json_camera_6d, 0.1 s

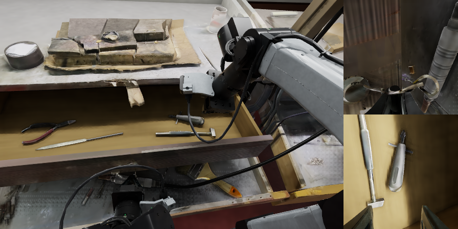R 94 -31 523, -29 33 90, 2 -94 35, 47. L -104 177 493, -9 -38 92, -2 92 38, 11. Camera 615, 10 -58 -81
{"right": {"position": [0.094, -0.031, 0.523], "rotation": [-0.957, -0.119, -0.265, 0.020, -0.938, 0.347], "gripper": 0.047}, "left": {"position": [-0.104, 0.177, 0.493], "rotation": [0.996, -0.013, 0.093, -0.023, 0.924, 0.382], "gripper": 0.011}}

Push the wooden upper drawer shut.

{"right": {"position": [0.096, -0.040, 0.513], "rotation": [-0.955, -0.126, -0.269, 0.034, -0.946, 0.321], "gripper": 0.048}, "left": {"position": [-0.107, 0.175, 0.486], "rotation": [0.993, -0.043, 0.108, -0.008, 0.901, 0.433], "gripper": 0.000}}
